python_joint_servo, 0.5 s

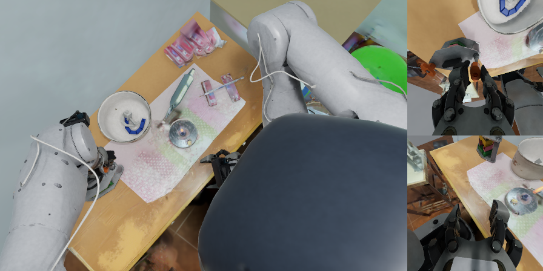R joints 1 -71 -75 -125 27 44 -69, 236 -38 162, 58 69 -44, 76 -64 0, 68. L joints -29 -81 50 -76 -45 9 -53, 468 106 239, 1 1 -100, -53 -85 -1, 21. Camera 198 25 1087, 12 -16 -98, -80 -59 0
right.servo_j([0.012, -1.235, -1.314, -2.184, 0.471, 0.775, -1.212])
right.gripper.move(0.068)
left.servo_j([-0.510, -1.410, 0.872, -1.324, -0.789, 0.157, -0.917])
left.gripper.move(0.021)

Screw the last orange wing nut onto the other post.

left.servo_j([-0.372, -1.278, 0.620, -1.341, -1.432, 0.999, -0.450])
left.gripper.move(0.000)
